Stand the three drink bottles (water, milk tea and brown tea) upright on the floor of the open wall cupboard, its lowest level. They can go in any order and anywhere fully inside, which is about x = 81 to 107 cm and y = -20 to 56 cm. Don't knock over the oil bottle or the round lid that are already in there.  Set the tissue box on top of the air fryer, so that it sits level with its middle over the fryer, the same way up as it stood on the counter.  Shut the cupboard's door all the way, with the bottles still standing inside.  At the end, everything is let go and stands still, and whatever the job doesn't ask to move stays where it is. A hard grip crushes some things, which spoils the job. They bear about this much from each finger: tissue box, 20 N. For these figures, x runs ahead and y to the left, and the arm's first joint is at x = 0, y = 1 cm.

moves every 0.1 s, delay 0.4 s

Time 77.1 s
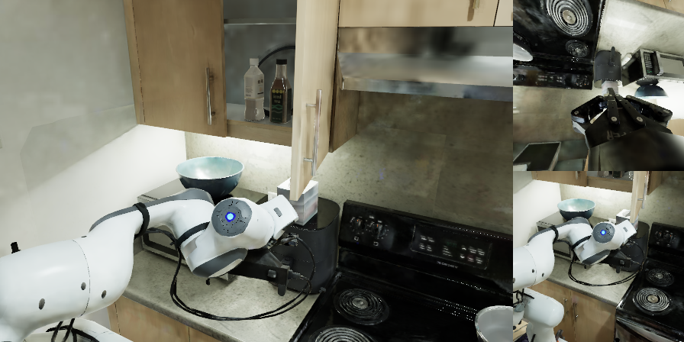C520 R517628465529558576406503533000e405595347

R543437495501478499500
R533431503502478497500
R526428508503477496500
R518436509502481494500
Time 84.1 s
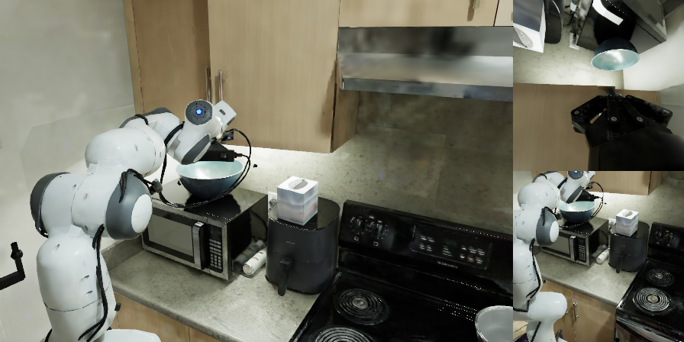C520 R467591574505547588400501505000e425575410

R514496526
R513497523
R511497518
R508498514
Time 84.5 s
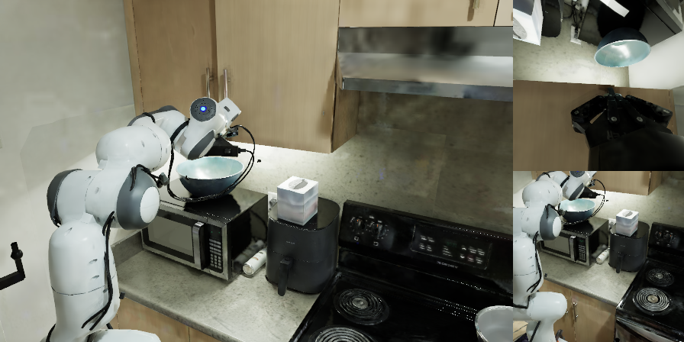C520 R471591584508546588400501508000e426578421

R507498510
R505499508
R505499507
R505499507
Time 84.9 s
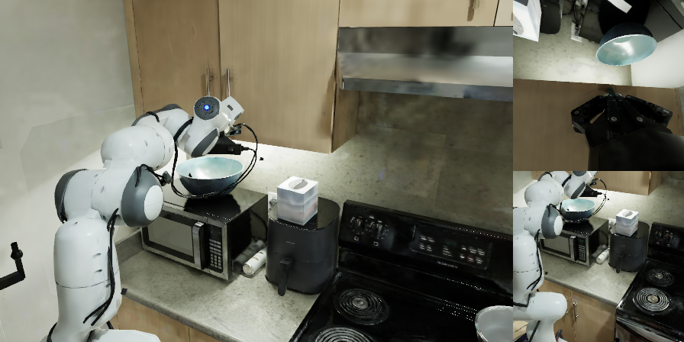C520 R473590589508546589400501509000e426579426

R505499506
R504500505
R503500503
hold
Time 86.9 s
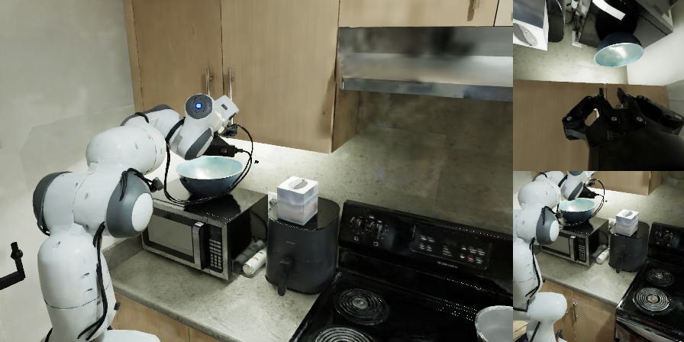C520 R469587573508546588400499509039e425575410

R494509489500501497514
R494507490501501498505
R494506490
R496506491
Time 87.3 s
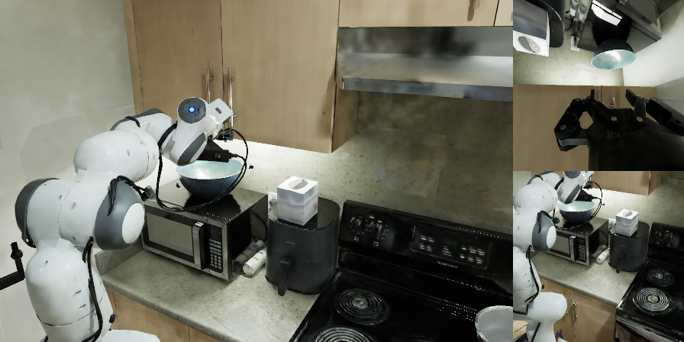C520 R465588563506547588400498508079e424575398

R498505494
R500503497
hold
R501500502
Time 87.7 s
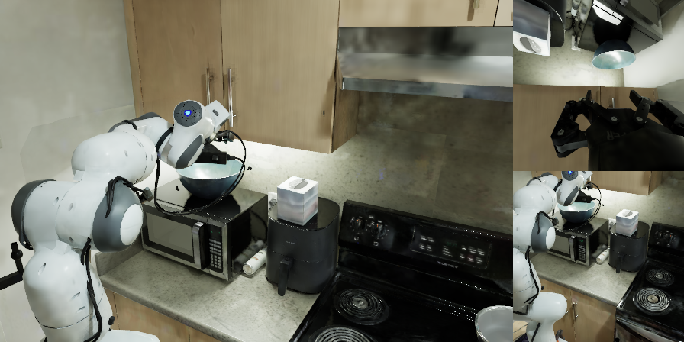C520 R464589562507546589400499509089e424575397

R501500503
R501499503
R501499503
R501499503
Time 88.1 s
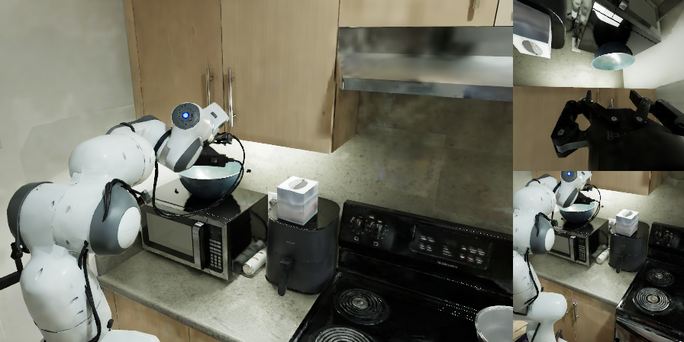C520 R463590560508546588400499509089e424575395

R501499503
R501499503
R501499503
R501499503
R501499503
R501499502
R501499502
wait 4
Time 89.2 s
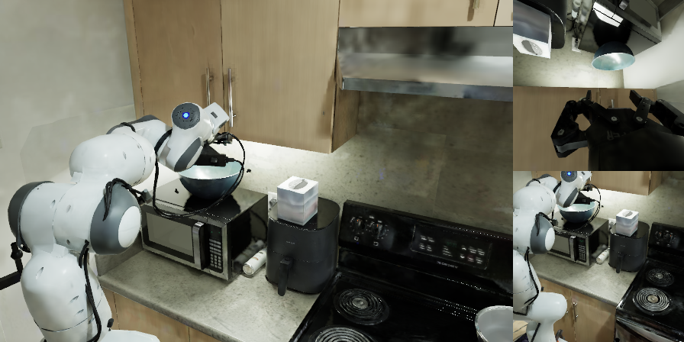C520 R463590560508546588400500509089e424575395

hold
hold
hold
hold
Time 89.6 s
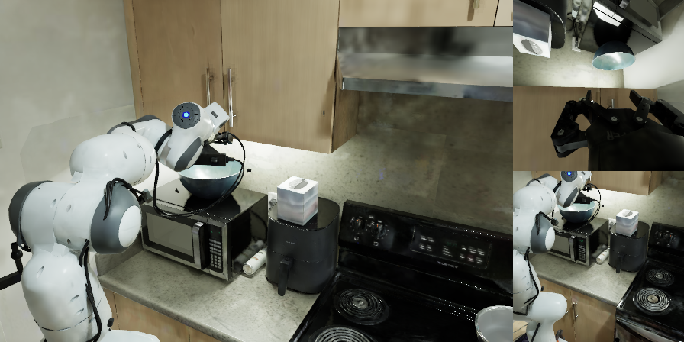C520 R463590561508546588400500509089e424575396

hold
hold
hold
hold
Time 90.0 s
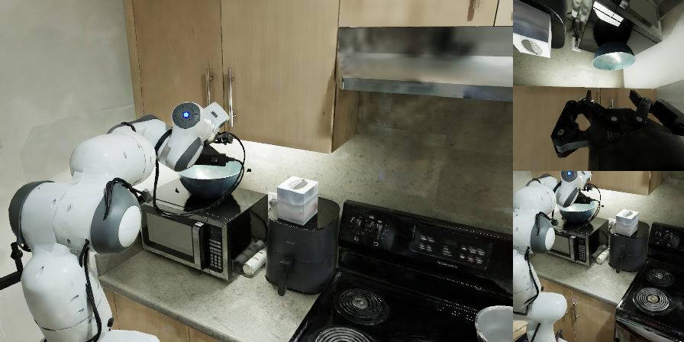C520 R463590561508546588400500509089e424575396

hold
hold
hold
hold
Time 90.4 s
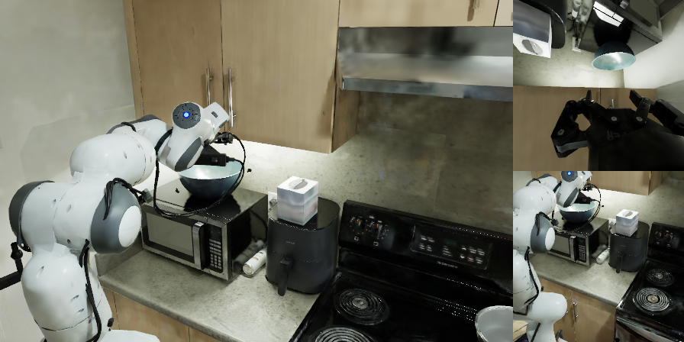C520 R464590561508546588400500509089e424575396

done
